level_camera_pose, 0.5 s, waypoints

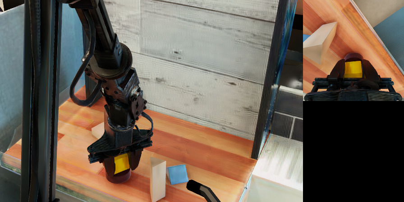R -49 477 516, -7 98 17, -92 1 -40, 29. Camera 513, 0 57 82, 100 0 0
R488619379493598517408501460029

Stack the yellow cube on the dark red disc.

R488620379493598517408500460056
